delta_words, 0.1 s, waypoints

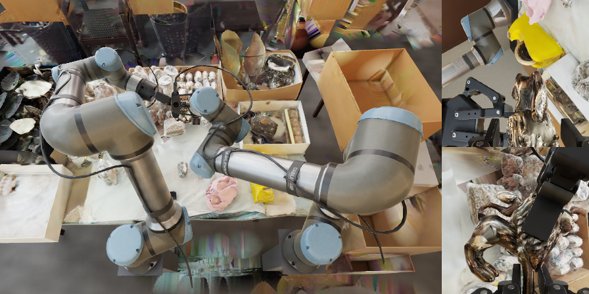R -98 791 608, -23 81 55, -1 -56 83, 20. L -146 792 611, 90 26 -35, -2 84 55, 64. Camera 1032, 1 88 48, 100 -1 0

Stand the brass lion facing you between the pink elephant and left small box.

R left 3 away 1 tipnear 1 tipright 1 close 20 L right 4 down 2 near 2 tipaway 0 close 5
